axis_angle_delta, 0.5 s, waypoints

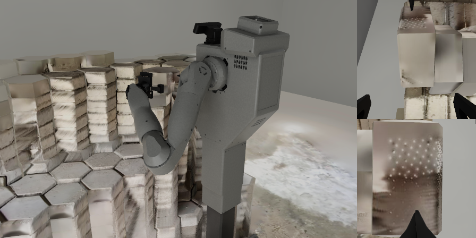R 383 2 1442, 83 56 2, -3 1 100, 0. L 345 229 1439, 55 -83 -1, 2 2 -100, 90. Camera -1037 1148 1836, 73 -59 -34, -63 -78 0

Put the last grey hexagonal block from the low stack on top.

right position: -0.1 0.2 0.3; rotation: 0.24 0.87 0.43 0.5
left position: 0.0 0.0 0.0; gripper: 9.0
